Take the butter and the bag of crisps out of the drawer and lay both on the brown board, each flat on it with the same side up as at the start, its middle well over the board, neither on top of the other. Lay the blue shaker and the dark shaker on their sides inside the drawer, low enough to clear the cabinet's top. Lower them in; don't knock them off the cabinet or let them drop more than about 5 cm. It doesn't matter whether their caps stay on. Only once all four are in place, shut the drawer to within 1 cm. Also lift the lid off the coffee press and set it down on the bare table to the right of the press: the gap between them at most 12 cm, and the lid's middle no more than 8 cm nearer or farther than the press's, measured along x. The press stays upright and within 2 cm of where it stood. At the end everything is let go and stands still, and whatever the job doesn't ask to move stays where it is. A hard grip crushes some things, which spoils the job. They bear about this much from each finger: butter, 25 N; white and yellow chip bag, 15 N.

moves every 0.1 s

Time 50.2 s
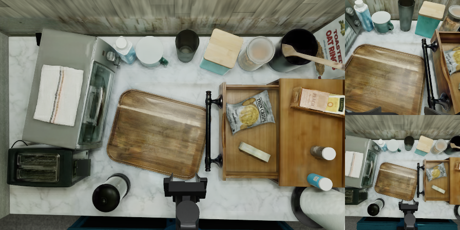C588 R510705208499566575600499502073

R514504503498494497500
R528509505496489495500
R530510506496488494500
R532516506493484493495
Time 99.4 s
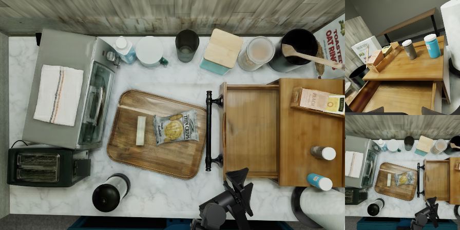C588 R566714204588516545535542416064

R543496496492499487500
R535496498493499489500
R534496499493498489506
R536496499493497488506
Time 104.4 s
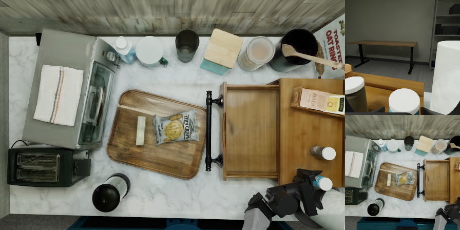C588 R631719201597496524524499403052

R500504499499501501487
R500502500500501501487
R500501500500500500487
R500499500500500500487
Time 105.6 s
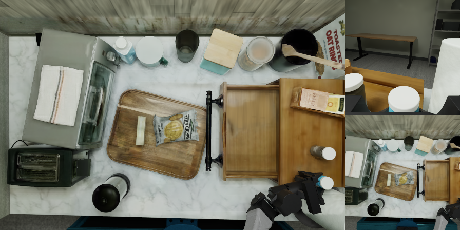C588 R632720201597502524524496403040

R498471498504500495490
R498471498505500495490
R498470498505500495490
R498472498505500495490
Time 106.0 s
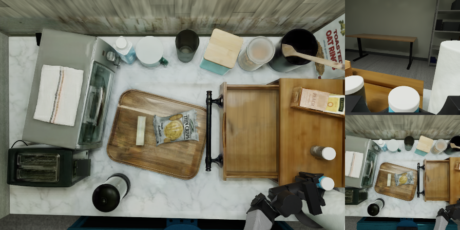C588 R631717201597501524524496403040

R499477499504500496490
R500487500503500497490
R501497501
R501501501
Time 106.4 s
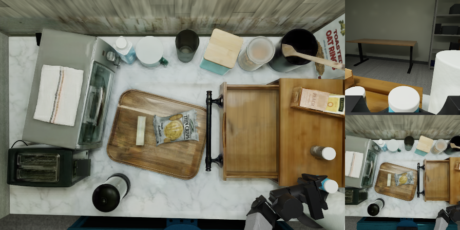C588 R631712200597498524524498403040

R501501501
R501502501
R501502501
R501503501
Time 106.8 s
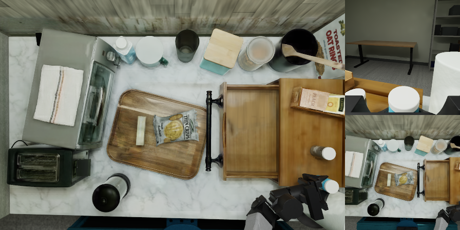C588 R631711200597497524524499403040

R501504501
R501505501
R501505500
R501505500
R488506509498499506490
R476507517496498512490
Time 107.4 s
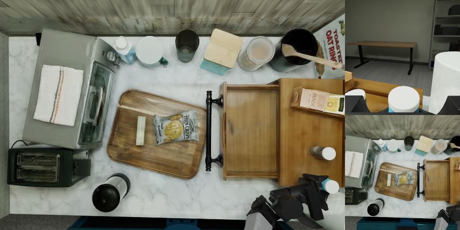C588 R631711200597497524524500403040

R465508523495497516490
R456504528494495519490
R452497526495495519490
R455494521496497519490
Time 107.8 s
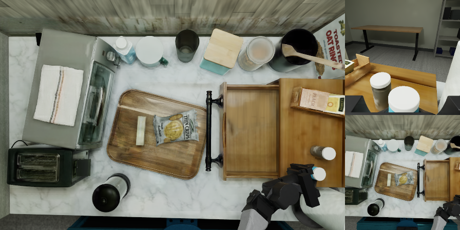C588 R621715209595513528528499404040

R455498516495498519490
R454505515493498521490
R453510513492498521490
R452513513491497522490
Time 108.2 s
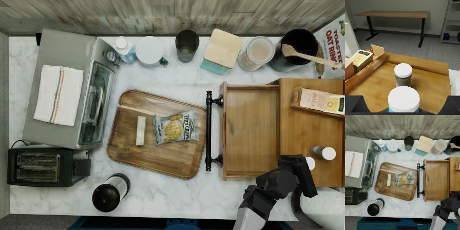C588 R609712219590531531532503405039

R451516512491497524490
R458518508491497521490
R457528509489496524490
R454541510487495527490
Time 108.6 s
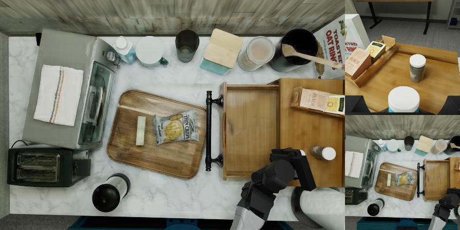C588 R600709224584542533533507406039

R460542506487495524490
R455544506487494526490
R453542505487494528490
R452539510488493530490
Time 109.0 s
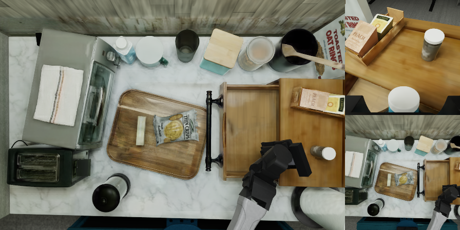C588 R590718230570563533536508407039

R448540510488492531490
R445545507487492533490
R444548504487492534490
R450552502487492533490
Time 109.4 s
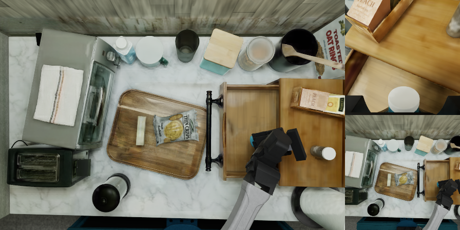C588 R580727237550580533539513409039

R456552498487493530490
R462546495488494526490
R470538493490495521490
R476530492492495517490
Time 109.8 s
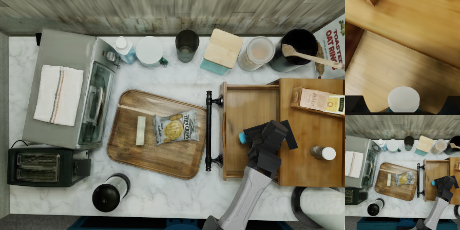C588 R573740239531591529541515410039

R481524493494496514490
R486520493495497511490
R489519492495497510490
R491518491495498509490
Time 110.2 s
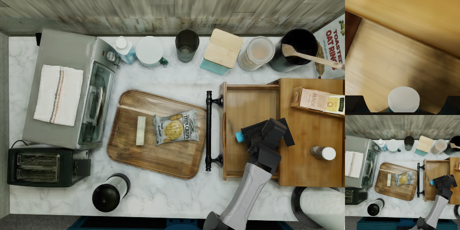C588 R571744240524593528541517410039

R491517491495498508490
R491517491495498508490
R491516492495497508490
R491515492495497507490
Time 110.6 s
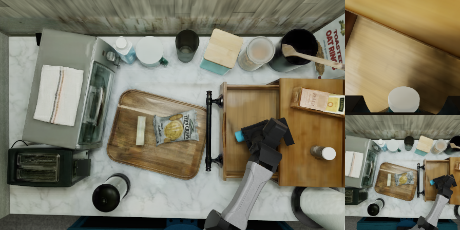C588 R571747240520594528541518410039

R491512491495498506490
R491509489494498506490
R491508489495498505490
R491508489495498505490
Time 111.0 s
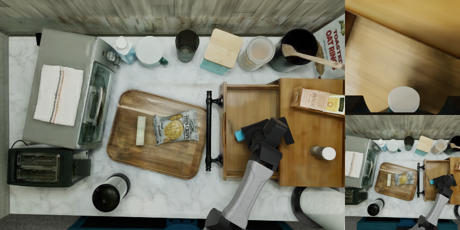C588 R572748241520594528541518411039

R491509489495498505490
R492509489495498505490
R493508490495498504490
R495507492496499503490
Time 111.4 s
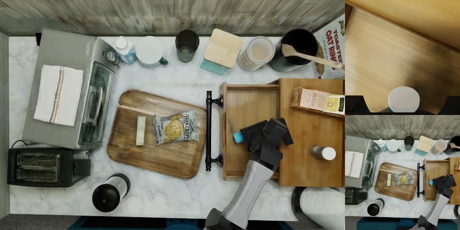C588 R570748239516595526541517411039

R497506496497499501490
R499504499
R500502500
hold
